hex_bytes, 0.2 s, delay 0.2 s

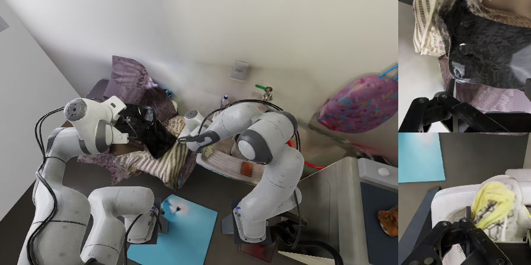R 43 1069 515, 19 98 -9, 40 1 92, 53. L -342 725 482, 2 89 46, -100 2 0, 87. Camera 1106, 2 86 51, 100 -3 0

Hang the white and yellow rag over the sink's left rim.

80A8048378038027F6C9680080080080080080000F
